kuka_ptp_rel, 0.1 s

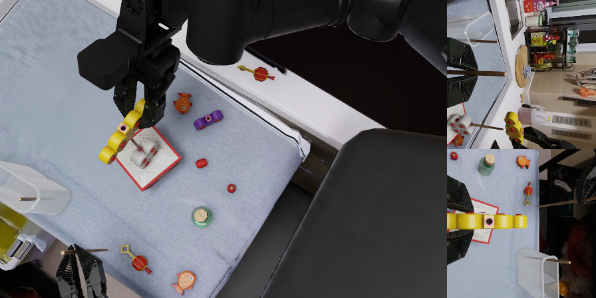R joints -41 -36 44 -121 14 62 83, 415 -59 273, 1 50 -87, 100 0 2, 22. L joints 41 27 8 -128 20 1 -24, 369 177 259, 81 -56 -18, -57 -82 -1, 5. Camera 176 27 926, 12 -19 -97, -84 -55 0

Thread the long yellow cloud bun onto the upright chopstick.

R: PTP_REL {A1 -0.02, A2 0.08, A3 0.11, A4 0.12, A5 -0.09, A6 -0.03, A7 -0.19}
R: GRIP(0.0)
L: GRIP(0.0)
